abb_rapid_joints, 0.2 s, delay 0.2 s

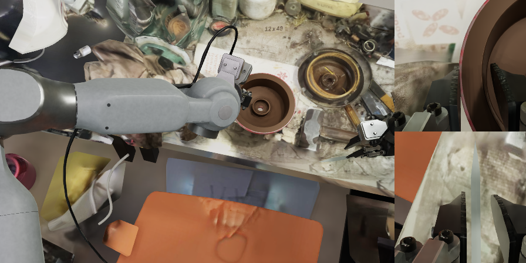R joints 45 45 -103 65 47 19 -76, 511 -275 54, -16 39 -91, 93 37 -1, 21. L joints 140 69 -93 -93 -145 14 -50, 602 4 55, 48 -11 -87, -20 -98 1, 21. Camera 118 -8 1098, 33 7 -94, 22 -98 0
T_ROB_R: MoveAbsJ [45.4,44.7,-103.3,64.5,47.0,19.0,-75.6], vmax, fine, tool0;
T_ROB_R: g_MoveTo 20.8;
T_ROB_L: MoveAbsJ [140.2,68.6,-93.3,-92.6,-145.4,14.4,-49.9], vmax, fine, tool0;
T_ROB_L: g_MoveTo 20.6;

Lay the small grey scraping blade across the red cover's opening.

T_ROB_R: MoveAbsJ [44.6,44.8,-103.5,64.5,46.7,19.3,-74.6], vmax, fine, tool0;
T_ROB_R: g_MoveTo 20.7;
T_ROB_L: MoveAbsJ [140.7,68.6,-93.2,-92.6,-144.9,14.1,-49.8], vmax, fine, tool0;
T_ROB_L: g_MoveTo 0.0;
